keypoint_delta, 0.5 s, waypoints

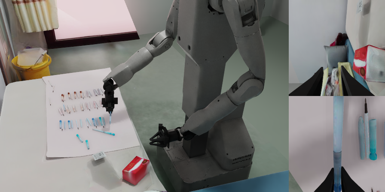R -220 1238 1626, 0 100 0, -100 0 -7, 10. L 40 1153 1251, -94 0 -34, 0 100 0, 29. Base. Camera 1298, 0 56 83, 100 0 0

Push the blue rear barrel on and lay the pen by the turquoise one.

R489524521496500500505500501 L500500500500504499500495500 B500500500
